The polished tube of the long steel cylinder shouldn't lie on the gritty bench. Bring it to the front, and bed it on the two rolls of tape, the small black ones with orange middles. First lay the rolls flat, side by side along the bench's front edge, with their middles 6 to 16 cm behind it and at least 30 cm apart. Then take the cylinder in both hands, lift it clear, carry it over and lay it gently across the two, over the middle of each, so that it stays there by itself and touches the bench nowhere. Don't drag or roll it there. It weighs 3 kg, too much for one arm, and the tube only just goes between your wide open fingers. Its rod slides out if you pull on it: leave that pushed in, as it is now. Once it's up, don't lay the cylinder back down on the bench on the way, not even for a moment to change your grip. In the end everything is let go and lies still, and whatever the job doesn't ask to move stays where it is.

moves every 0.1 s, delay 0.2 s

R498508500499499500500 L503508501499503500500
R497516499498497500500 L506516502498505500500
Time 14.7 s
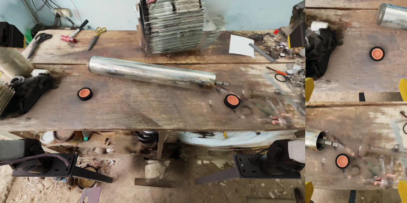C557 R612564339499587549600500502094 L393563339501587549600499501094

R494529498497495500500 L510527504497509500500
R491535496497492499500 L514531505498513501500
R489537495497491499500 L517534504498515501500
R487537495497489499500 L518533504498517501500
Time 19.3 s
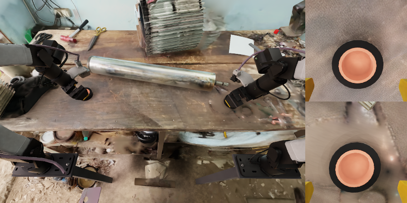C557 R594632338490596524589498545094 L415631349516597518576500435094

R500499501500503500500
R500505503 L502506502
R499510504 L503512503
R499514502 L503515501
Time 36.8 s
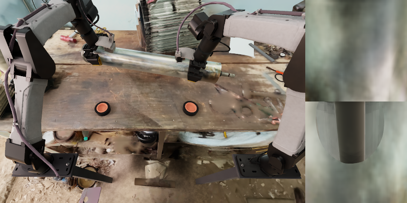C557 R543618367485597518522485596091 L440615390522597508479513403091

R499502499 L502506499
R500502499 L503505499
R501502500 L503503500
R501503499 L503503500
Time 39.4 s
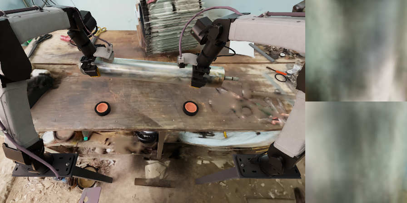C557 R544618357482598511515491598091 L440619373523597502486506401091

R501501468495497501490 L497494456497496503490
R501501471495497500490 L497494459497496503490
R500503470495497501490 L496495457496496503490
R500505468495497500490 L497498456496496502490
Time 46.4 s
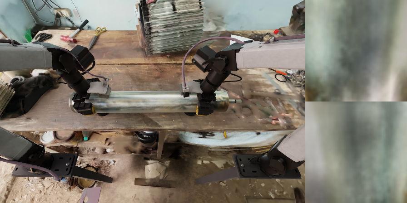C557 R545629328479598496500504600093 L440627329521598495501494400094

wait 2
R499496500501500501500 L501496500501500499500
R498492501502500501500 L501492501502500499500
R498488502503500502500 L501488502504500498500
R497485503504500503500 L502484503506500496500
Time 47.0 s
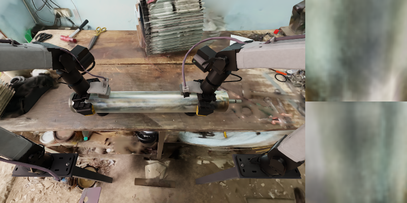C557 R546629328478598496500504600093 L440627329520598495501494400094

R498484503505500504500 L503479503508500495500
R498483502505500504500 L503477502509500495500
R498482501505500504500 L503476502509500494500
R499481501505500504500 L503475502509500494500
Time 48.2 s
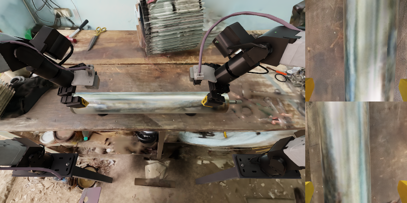C557 R545605329462590519502481598093 L439605330532592523502524403094

L503494499502501498500
R498501501 L503495499
R498500501 L502495500
R498500501 L502495500
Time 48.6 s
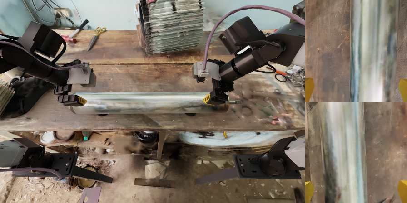C557 R545602329459589522503477597093 L439602329534590528503528404094

R498500501 L502495500
R498500502 L502495499
R498500502 L503496499
R498500502 L503498500
R498500502 L502499500
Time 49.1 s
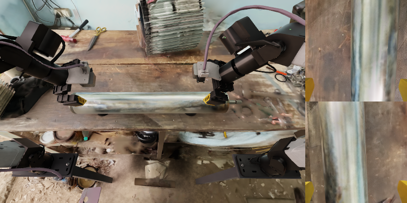C557 R545602329460589522503478597093 L439601329534589529503529404094

R499498502
R499497502
R499497502
R499498501
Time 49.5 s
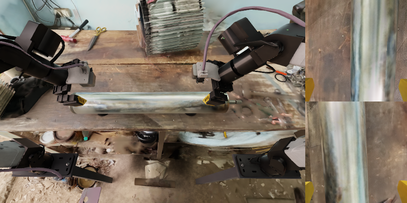C557 R545602329460589521503478598093 L439601329535589528503529404094

hold
hold
hold
hold
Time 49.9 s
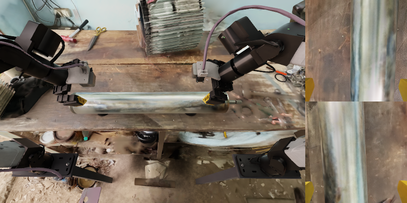C557 R545602329460589521503478598093 L440601329535589528503529404094

hold
hold
hold
hold
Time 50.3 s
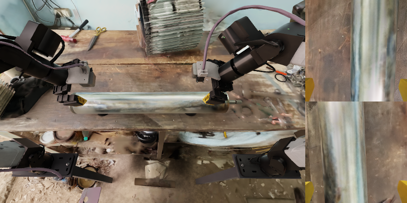C557 R545602329460589521503478598093 L440601329536589528503529404094

hold
hold
hold
hold
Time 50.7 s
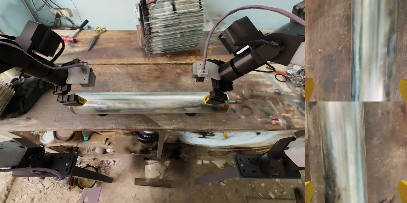C557 R545602329460589521503478598093 L440601329536589528503529404094

done
